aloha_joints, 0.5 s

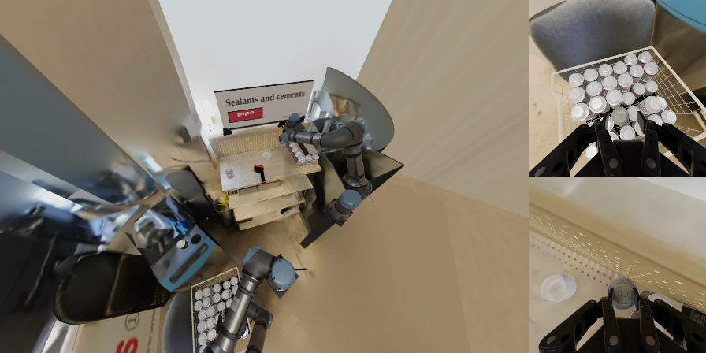R joints -93 -127 -81 -42 92 -4, 777 -468 113, 34 1 -94, 2 -100 0, 41. L joints 25 -183 -115 40 64 64, 61 757 -412, 31 35 -88, 75 -66 1, 60. Camera 31 403 1072, 44 -39 -81, -66 -76 0
[0.444, -3.200, -2.014, 0.706, 1.126, 1.111, 0.68, -1.617, -2.211, -1.421, -0.740, 1.597, -0.071, 0.47]

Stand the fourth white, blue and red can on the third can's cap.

[0.444, -3.200, -2.014, 0.706, 1.126, 1.111, 0.68, -1.391, -2.119, -1.354, -0.890, 1.571, -0.007, 0.30]
